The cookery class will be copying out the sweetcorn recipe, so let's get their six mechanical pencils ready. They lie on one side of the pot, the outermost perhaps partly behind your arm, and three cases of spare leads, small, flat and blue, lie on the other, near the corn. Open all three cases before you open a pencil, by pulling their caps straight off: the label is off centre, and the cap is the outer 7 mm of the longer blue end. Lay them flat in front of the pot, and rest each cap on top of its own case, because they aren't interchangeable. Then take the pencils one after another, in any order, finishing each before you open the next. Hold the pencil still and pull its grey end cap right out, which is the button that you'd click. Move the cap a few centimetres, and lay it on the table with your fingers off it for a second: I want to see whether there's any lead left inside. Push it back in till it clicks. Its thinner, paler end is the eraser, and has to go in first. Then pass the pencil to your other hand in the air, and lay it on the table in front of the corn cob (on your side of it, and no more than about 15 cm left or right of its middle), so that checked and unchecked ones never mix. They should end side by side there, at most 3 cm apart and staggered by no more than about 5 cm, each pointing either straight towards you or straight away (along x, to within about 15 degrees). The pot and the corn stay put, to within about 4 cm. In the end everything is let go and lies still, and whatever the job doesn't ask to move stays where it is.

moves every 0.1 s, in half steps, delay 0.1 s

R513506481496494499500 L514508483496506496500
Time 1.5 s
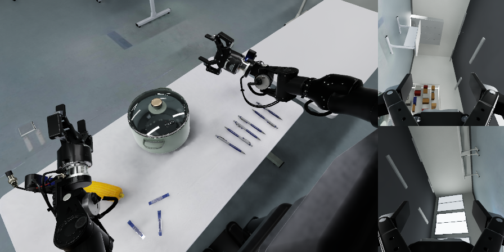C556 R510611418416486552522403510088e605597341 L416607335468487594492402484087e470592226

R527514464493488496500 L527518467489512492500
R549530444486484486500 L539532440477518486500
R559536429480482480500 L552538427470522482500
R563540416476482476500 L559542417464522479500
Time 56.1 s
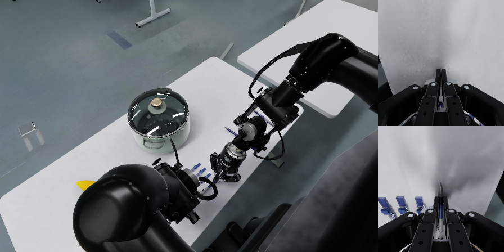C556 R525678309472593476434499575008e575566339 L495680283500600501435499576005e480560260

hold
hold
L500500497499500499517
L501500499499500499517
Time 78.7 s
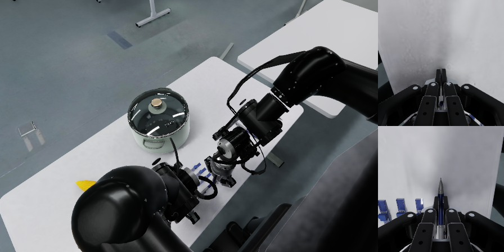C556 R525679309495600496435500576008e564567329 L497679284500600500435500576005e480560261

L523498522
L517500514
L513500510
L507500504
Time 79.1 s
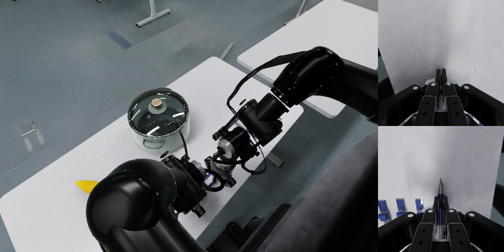C556 R525679309495600496435500576008e564567329 L500679288500600500435500576005e483561263

L504500501
hold
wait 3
L504500501
L506500503
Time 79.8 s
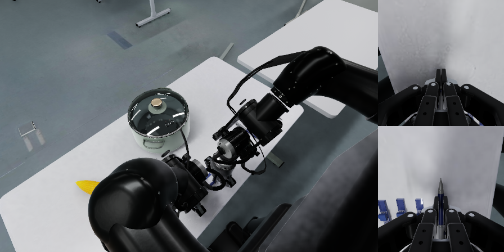C556 R525679309495600496435500576008e564567329 L500679288500600500435500576005e483561263

L507500504
L506500506
L507500507
L510500507
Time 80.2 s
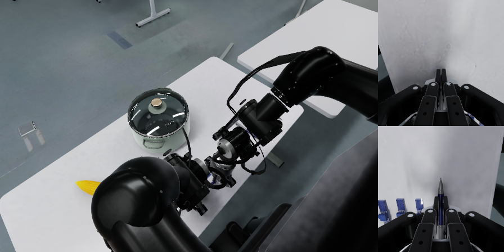C556 R525679309495600496435500576008e564567329 L501679289500600499435500576005e484561264

L513500510
L516500510
L516500513
L517500514
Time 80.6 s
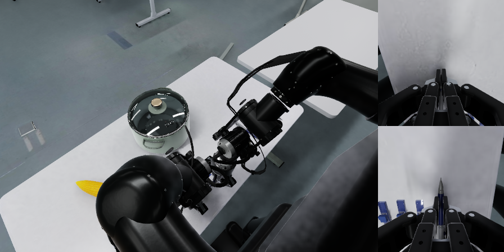C556 R526679310496600497435500576008e564567329 L501679289498600499435500576005e485562264

R499500496 L519500515
R499500496 L513500510
R497498497 L511498508
R497498497 L513498507
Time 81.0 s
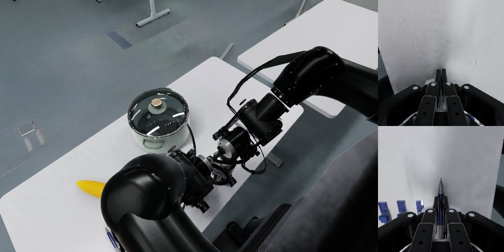C556 R525679310496600497435500576008e564567329 L502679290499600499435500576005e485562265

R499500496 L513498507
L509500506
L504500501
hold
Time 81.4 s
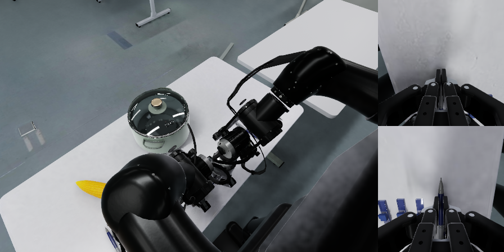C556 R525679309495600496435500576008e564567329 L504679291500600500435500576005e486562265

hold
L501500501501500501528
L501500501501500501528
L501500501500500500522
L496500496499500501505
L494500497
